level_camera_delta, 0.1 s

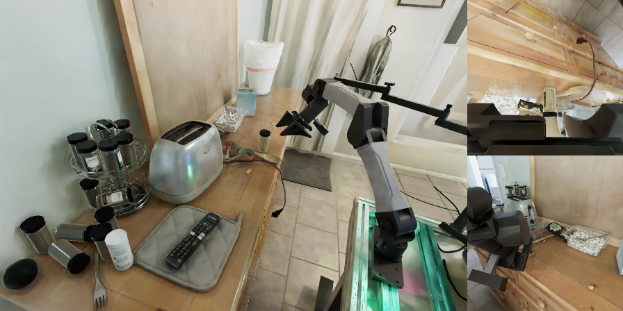R 213 414 865, -59 80 -2, 6 2 -100, 74. Camera 511, 2 54 84, 100 -4 0

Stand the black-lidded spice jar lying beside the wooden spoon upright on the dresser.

R500484493503498502501
